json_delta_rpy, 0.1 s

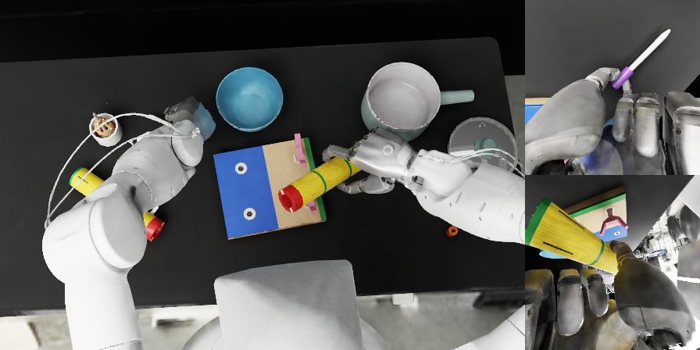R 426 -154 146, 11 52 -85, -88 -35 -32, 45, tips -59 -64 200, -56 -121 200, -30 -76 98, -10 -80 92, 9 -86 81. L 585 151 12, 22 39 -90, 86 -50 0, 12, tips -40 87 188, -43 108 191, -25 80 96, -5 82 91, 13 87 82. Camera 124 27 1283, 26 -3 -96, -11 -99 0

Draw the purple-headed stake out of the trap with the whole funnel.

{"right": {"grip": 0.39}, "left": {"grip": 0.18}}
